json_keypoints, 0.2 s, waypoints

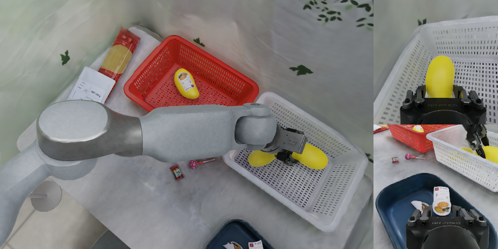R 340 -221 59, 59 49 -64, 67 -74 6, 43. L 671 -180 56, 37 -59 -72, -93 -23 -28, 56. Camera 352 22 764, 26 17 -95, 57 -82 1
{"right": {"points": [268.7, -280.2, 136.0, 318.5, -198.1, 57.4, 361.0, -244.5, 61.1]}, "left": {"points": [626.4, -108.9, 141.8, 635.2, -189.0, 45.0, 706.2, -171.1, 66.8]}}

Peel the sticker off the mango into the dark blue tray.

{"right": {"points": [256.6, -290.5, 111.4, 317.8, -228.8, 28.1, 330.4, -244.3, 28.3]}, "left": {"points": [630.4, -106.6, 127.7, 658.8, -181.7, 36.6, 692.6, -172.4, 46.8]}}
